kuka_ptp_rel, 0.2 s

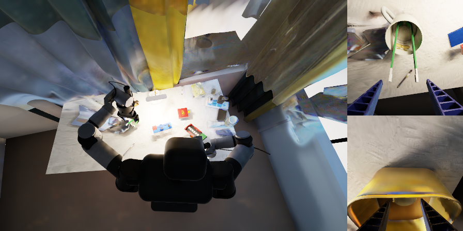R joints -55 -52 91 -130 138 -58 -89, 142 -52 28, -5 25 -97, -99 -16 1, 49. L joints -69 74 -63 -88 94 92 66, 346 333 184, -18 3 -98, -14 -99 0, 75. Camera 42 21 1297, 30 0 -95, 3 -100 1

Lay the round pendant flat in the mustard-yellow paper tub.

R: PTP_REL {A1 -2.66, A2 -4.71, A3 -2.59, A4 -5.96, A5 -4.95, A6 -1.58, A7 1.27}
R: GRIP(49.7)
L: GRIP(76.1)
